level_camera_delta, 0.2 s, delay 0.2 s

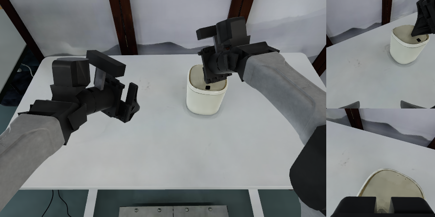R 128 489 476, -25 69 67, 94 1 34, 0. L -115 462 361, 50 52 70, 82 0 -58, 73. Camera 644, -2 80 59, 100 2 0

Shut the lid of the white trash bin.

R500503503499501498500 L500500500500500500501
